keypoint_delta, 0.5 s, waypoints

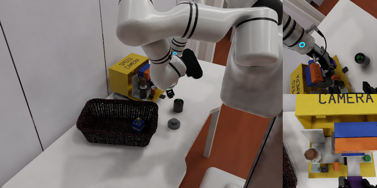R 104 606 950, -21 97 15, 53 -1 85, 30. L 95 540 800, 6 66 75, 40 67 -62, 56. Camera 731, 0 58 81, 100 0 0

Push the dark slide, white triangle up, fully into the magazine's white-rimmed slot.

R487499508516500524485501474 L500500500498497503502503497
